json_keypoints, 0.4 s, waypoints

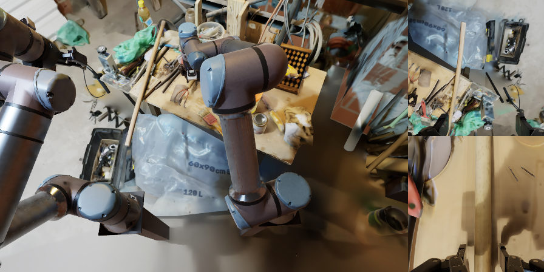R 630 5 31, 0 0 -100, -47 -88 0, 45. L 372 371 426, 47 1 -88, 0 100 1, 88. Camera -177 -30 962, 47 -1 -89, -5 -100 -2
{"right": {"points": [630.1, 5.3, 150.7, 645.0, 33.9, 30.7, 614.3, -23.1, 30.7]}, "left": {"points": [315.8, 370.5, 532.2, 371.6, 425.2, 426.4, 372.1, 317.7, 425.7]}}

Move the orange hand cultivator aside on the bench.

{"right": {"points": [631.0, 5.0, 150.2, 636.5, 16.2, 30.2, 624.8, -5.7, 30.2]}, "left": {"points": [315.8, 370.5, 532.2, 371.6, 425.2, 426.4, 372.1, 317.6, 425.7]}}
